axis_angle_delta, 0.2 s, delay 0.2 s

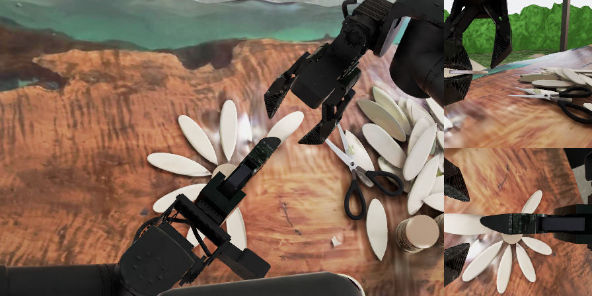R 362 -105 86, -41 41 -82, 71 71 0, 59. L 340 -81 91, 66 -67 -34, -24 24 -94, 4. Camera 160 14 1187, 16 -1 -99, -7 -100 0

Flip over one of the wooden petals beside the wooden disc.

right position: 0.2 0.1 -0.1; rotation: -0.97 0.23 0.04 0.4; gripper: 2.2
left position: -0.1 0.0 0.0; rotation: -0.62 0.71 -0.34 0.1; gripper: 0.0
